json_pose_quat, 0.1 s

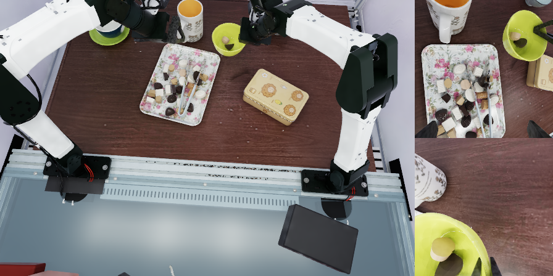R 443 -101 119, 46 29 -84, 11 -96 -27, 8. L 341 127 216, 35 -43 -83, -29 -90 34, 88. Camera -157 -6 780, 34 1 -94, 6 -100 1
{"right": {"position": [0.443, -0.101, 0.119], "rotation": [0.144, -0.959, -0.019, -0.241], "gripper": 0.008}, "left": {"position": [0.341, 0.127, 0.216], "rotation": [0.202, 0.951, -0.107, 0.208], "gripper": 0.088}}

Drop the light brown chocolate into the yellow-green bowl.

{"right": {"position": [0.473, -0.128, 0.103], "rotation": [0.113, -0.957, 0.084, -0.253], "gripper": 0.002}, "left": {"position": [0.340, 0.142, 0.208], "rotation": [0.206, 0.947, -0.120, 0.214], "gripper": 0.094}}
